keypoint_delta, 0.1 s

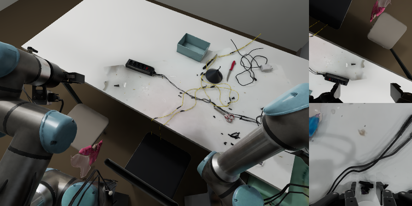R 686 927 388, 23 97 8, -32 0 95, 39. L -300 526 383, 2 88 48, -100 1 3, 88. Camera 952, 1 87 49, 100 -2 0

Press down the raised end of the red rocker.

R497475500500500500500500500 L511513518508501500494502498
